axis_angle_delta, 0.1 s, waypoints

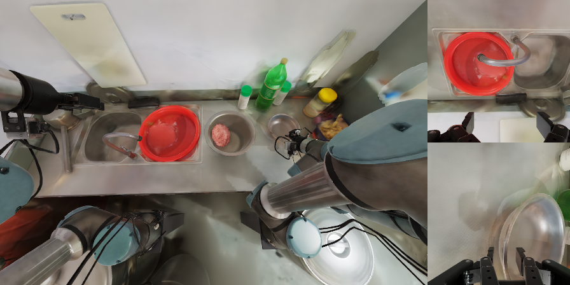R 436 -440 49, 58 0 -81, 81 0 58, 36. L 381 360 430, 48 0 -88, 0 100 0, 87. Camera 102 -9 776, 41 -1 -91, -2 -100 0

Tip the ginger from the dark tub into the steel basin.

right position: -2.4 0.0 4.9; rotation: -0.12 0.41 0.91 0.8
